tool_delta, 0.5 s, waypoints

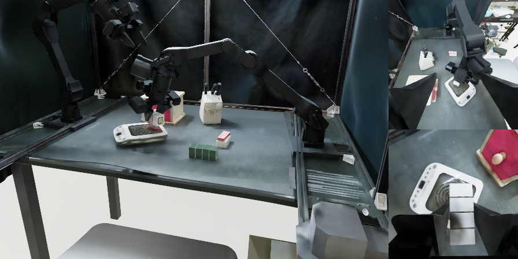R -153 350 1071, -30 90 32, 74 1 68, 33. L -193 97 1114, 69 68 -24, -32 -1 -95, 86. Camera 431, 0 35 94, 100 0 0

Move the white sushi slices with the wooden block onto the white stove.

R516490503505505486489 L500499500500500500500
